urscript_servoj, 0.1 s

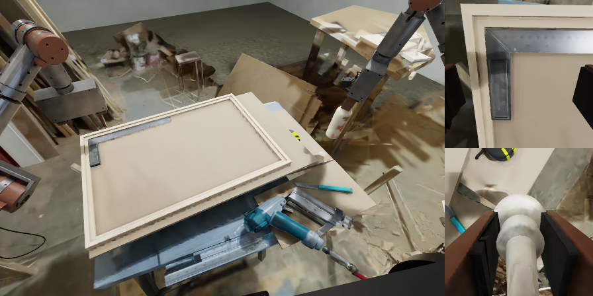R joints -34 30 71 -94 76 123 -12, 609 -493 233, 9 7 -99, 69 -73 1, 24. L joints -147 -80 123 -80 -33 120 -61, 719 310 174, 11 4 -99, 27 -96 -1, 71. Torso joints 542. Base. Head -11 49. Camera 154 -13 632, 65 -12 -75, -18 -98 0
servoj([-0.5961, 0.5225, 1.2439, -1.6458, 1.3180, 2.1429, -0.2107]) # right
rq_move(169) # right
servoj([-2.5574, -1.3977, 2.1390, -1.4029, -0.5827, 2.0861, -1.0669]) # left
rq_move(2) # left
set_torso([0.542])
set_base([0.000, 0.000, 0.0000])
set_head([-0.1864, 0.8499])

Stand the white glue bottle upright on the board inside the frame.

servoj([-0.5603, 0.5272, 1.2380, -1.6329, 1.3192, 2.1668, -0.2098]) # right
rq_move(204) # right
rq_move(0) # left
set_head([-0.1846, 0.8479])
